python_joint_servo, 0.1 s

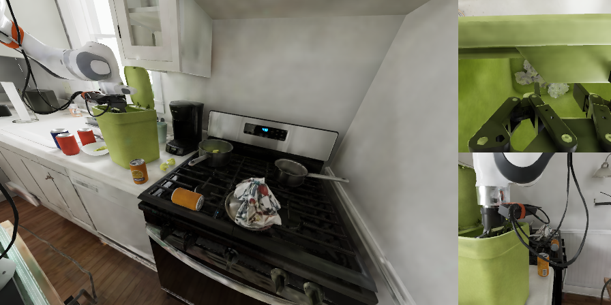R joints 9 -4 11 -125 -2 125 23, 512 177 182, 7 1 -100, 3 100 1, 50. Camera 139 -589 438, 82 37 -44, 46 -88 10
arm.servo_j([0.158, -0.073, 0.184, -2.176, -0.037, 2.180, 0.404])
arm.gripper.move(0.050)

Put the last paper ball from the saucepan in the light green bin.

arm.servo_j([0.162, -0.080, 0.179, -2.184, -0.041, 2.183, 0.416])
arm.gripper.move(0.049)
